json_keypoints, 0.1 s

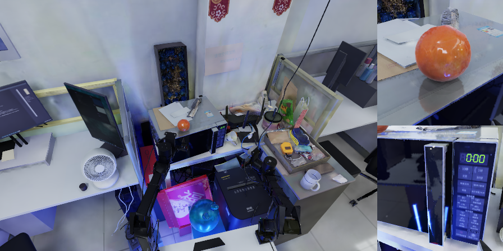R 380 -272 229, 86 51 -2, 51 -86 -1, 64. L 477 91 323, 90 -41 -17, -41 -91 1, 88. Camera -280 175 1167, 70 -15 -70, -20 -98 0
{"right": {"points": [276.7, -332.9, 231.1, 358.8, -235.7, 229.5, 401.5, -308.4, 228.3]}, "left": {"points": [369.1, 139.7, 342.8, 454.8, 41.9, 323.3, 499.0, 140.2, 322.0]}}

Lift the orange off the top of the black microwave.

{"right": {"points": [277.2, -332.6, 234.5, 358.9, -235.4, 233.4, 401.5, -306.9, 232.8]}, "left": {"points": [394.5, 121.8, 346.9, 480.2, 23.5, 329.6, 524.8, 121.6, 328.7]}}
